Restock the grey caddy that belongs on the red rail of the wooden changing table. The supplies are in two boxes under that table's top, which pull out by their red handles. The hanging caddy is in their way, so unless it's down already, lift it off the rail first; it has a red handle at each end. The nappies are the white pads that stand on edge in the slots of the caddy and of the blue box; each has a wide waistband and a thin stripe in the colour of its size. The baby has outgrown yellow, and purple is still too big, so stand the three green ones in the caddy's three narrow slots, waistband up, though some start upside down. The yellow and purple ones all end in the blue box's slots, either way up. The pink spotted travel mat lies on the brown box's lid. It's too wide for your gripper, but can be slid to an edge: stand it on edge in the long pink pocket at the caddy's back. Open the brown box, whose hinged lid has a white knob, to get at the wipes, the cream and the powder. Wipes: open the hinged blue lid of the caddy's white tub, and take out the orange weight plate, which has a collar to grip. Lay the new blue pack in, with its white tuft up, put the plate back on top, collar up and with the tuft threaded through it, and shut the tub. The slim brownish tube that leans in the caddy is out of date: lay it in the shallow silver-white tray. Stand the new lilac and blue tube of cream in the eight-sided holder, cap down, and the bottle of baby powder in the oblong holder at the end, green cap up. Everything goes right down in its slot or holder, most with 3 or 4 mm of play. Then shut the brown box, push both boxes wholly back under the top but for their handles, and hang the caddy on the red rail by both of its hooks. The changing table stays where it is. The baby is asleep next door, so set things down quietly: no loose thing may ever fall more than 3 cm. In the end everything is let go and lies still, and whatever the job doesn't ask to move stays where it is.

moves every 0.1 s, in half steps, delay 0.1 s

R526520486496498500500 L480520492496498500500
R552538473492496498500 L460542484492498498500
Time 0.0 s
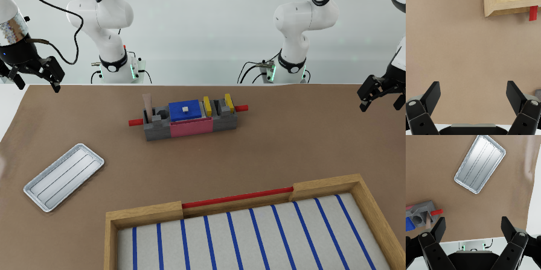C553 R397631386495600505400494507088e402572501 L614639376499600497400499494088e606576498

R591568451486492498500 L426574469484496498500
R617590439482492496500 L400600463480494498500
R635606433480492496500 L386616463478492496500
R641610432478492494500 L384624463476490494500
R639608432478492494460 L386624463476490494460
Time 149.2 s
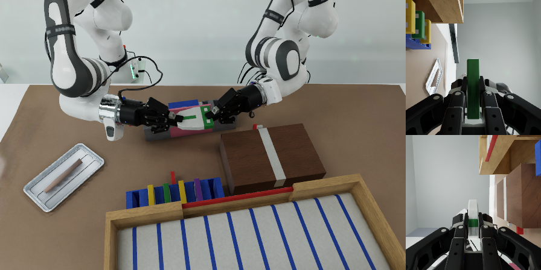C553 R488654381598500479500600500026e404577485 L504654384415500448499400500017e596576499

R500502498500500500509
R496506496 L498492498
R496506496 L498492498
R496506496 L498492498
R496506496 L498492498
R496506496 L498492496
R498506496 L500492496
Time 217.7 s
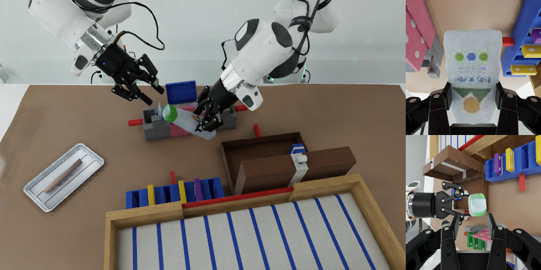C553 R471638388571566474430571488049e393571515 L494665387441580490517500401054e591579491

R522532484498496494500
R528540478
R530540472498498498500
R530536470
R526530468
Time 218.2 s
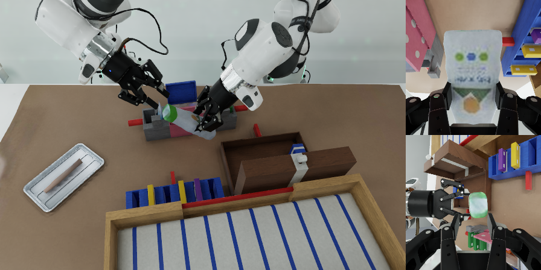C553 R475643388574563477433573487049e395571513 L494665387441580490516500401054e591579491

R522524466
R522518466
R522514464
R522512464
R522514464
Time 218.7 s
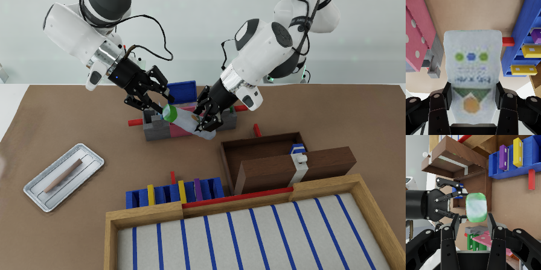C553 R478647388574563477433573487049e397571510 L494665387441580490516500401054e591579491

R524514464
R520512464
R516510466
R512506468
R510504468
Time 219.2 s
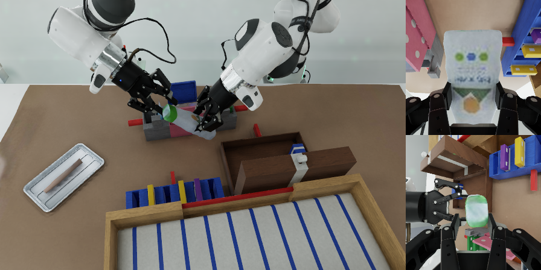C553 R480648387574563477433573487049e398571508 L494665387441580490516500401054e591579491

R510502470
R510502470
R508504474
R506506480
R504504488
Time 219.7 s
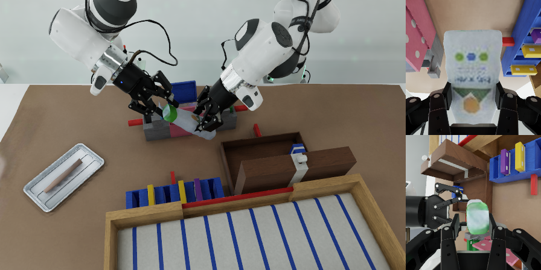C553 R481648384574563475433573486049e400571507 L494665387441580490516500401054e591579491

R500500496
R498496502
R496494504
R496496506
R498496508
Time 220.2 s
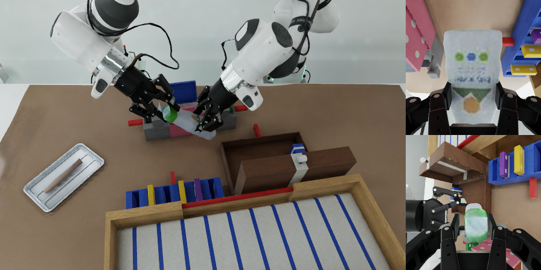C553 R481649382573563475433573486049e401571505 L494665387441580490517500401054e591579491

R500496508
R500496508
R498496508
R498496508
R498496508
R498496508500500498460
R498498508502500498460
R498500508502500498460
R500502508502498498470
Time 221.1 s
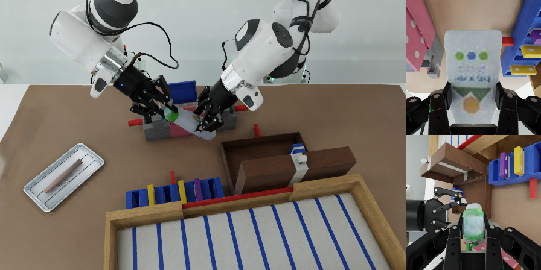C553 R481649382573563475433573486028e401571505 L494665387441580490517500401054e591579491

R502500508502498498476
R502500508500498498476
R502500506500498498476
R502500506
R502498506
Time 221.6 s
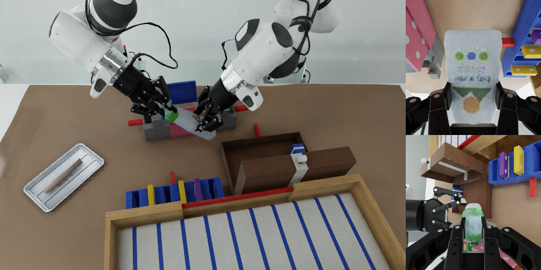C553 R481649382574563475433573486025e401571505 L494665387441580491516501401054e591579491

R504498506
R504498504
R504498504
R504498504
R504498504
R504498504
R504498504
R504498504
R504498504
R504498504
R504498504
R504498504
R504498504
R504500504
R504500504
R504500504 L500500498500498502519
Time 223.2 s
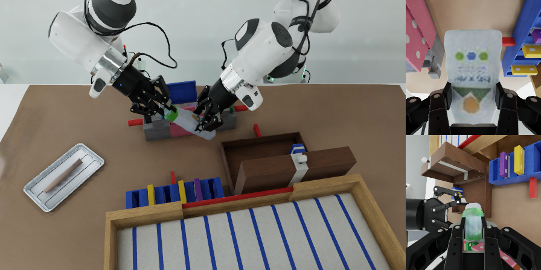C553 R481649383574562475433573485025e400571506 L494665387441580491516501401054e591579491

R504500504 L500500498500498502519
R504500504 L500500498500498502519
R504500502 L500500498500498502514
R496500494
R494502490
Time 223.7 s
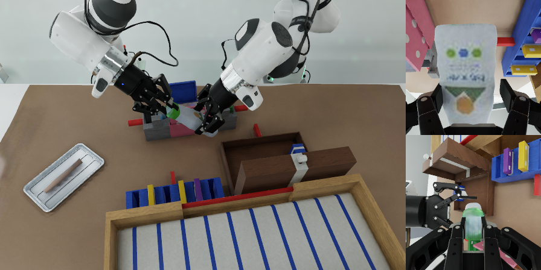C553 R482649384575562477435574485025e400571506 L494665387441580491517501401073e591579491

R492502490
R494502490
R494502490
R494502490 L502504502
R494502492 L502504504
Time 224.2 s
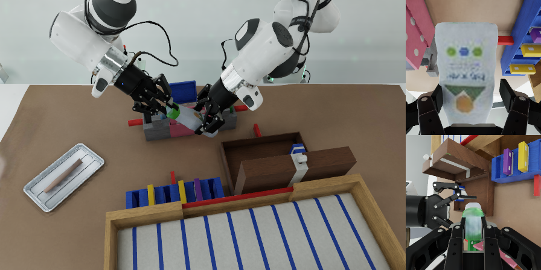C553 R482648384575562477434574485025e400571506 L494664386440580490518501402073e591579491

R494502492 L502506504
R496502494 L516486506
R496500496 L532466508
R490490498 L552462511492520488500
R484482504 L572464513488538476500
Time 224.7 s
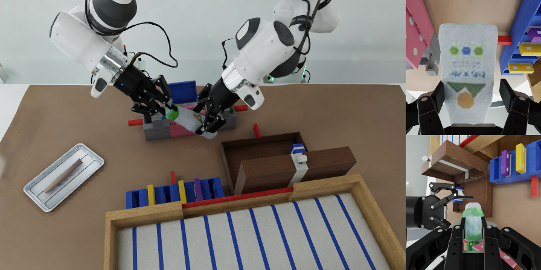C553 R481649383574562475434574485025e400571506 L495663386440580489518500402073e591579491

R478462512500502506490 L584490511478562460500
R472444520500502512490 L586512503473578448500
R468410534498500522490 L580532495471590444500
R466382546498500528490 L576542491471594442500
R457360562496500534490 L572548485477598442460
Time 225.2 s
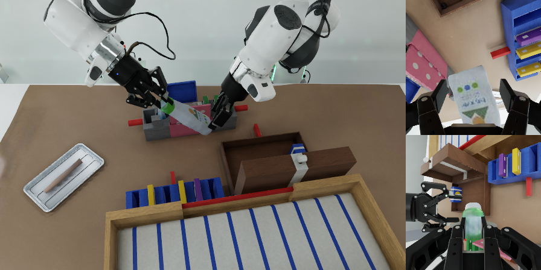C553 R478641385570567474429569486025e397571511 L509662388459591495476484404073e593578493

R449348573496500538490 L572552479483600442460
R429370593496502542490 L570550479493602442460
R413396607495504546490 L568550477499604442473
R399452621495504548490 L568548477505604444489
R393494629495504550490 L568546475509604444500
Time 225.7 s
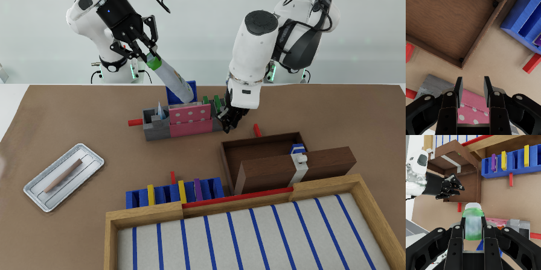C553 R470617402552580471415549482025e389573531 L522670387492600500421494440031e591581487

R401564613495506552490 L570546477517604444500
R413616593493508554490 L572544477523602444500
R435656559493508550490 L572542475533600446500
R452674531493506548490 L572540473539598446500
R464658506492506540490 L574540473545596446500
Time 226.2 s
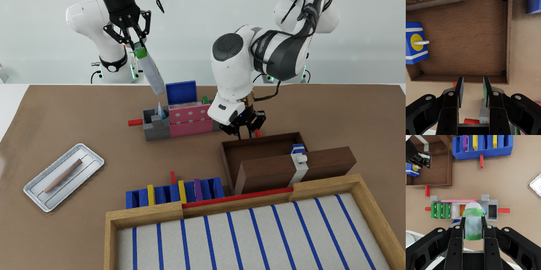C553 R457629421526591468404521482025e387578549 L535678385526596506403526502030e586587477

R470638496492506534490 L572538471549594447500
R474600490494504524490 L572538473555590449500
R480572486496504518490 L572536473561586449500
R484546480496502512490 L572534473567580451500
R488534478496502508490 L572532471573576451500
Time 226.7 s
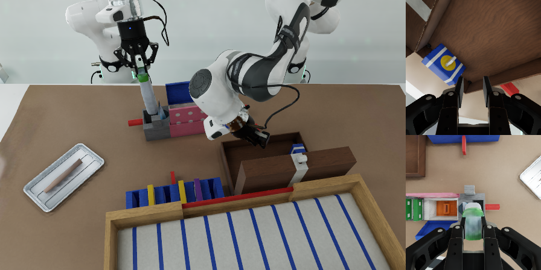C553 R454653425511593465402505483025e391579552 L549687384557582510434538564030e580597467

R492524476498502506490 L572532471577570451500
R492520476498502506490 L570530471579568451500
R494514476498502506490 L558522473564554457500
R494510476498502506490 L546514475550542465500
R494508478498504506490 L532500478532530472500
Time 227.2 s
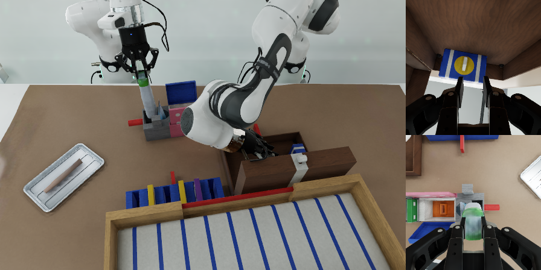C553 R454657424510593464402504483025e391579551 L560695382580559513477510597030e574608459

R494504478498504506490 L526488480522522476500
R494502478498502506490 L520480482512514482500
R494502478 L516478484506508484500
R492502478 L512480484502506486500
R494502480 L512480484500504486500
